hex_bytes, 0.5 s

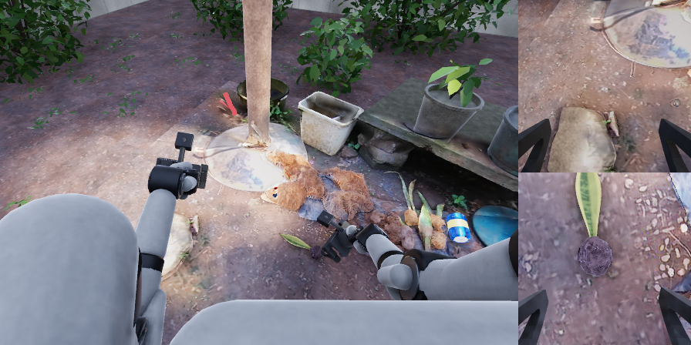R 249 811 436, -29 91 29, 63 -4 77, 89. L -217 545 527, -12 65 75, 98 20 -2, 89. Base. Camera 931, 0 72 69, 100 0 0

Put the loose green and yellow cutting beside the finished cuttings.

7797CC90E8817A379F0318187F17F580C80C804030800800800
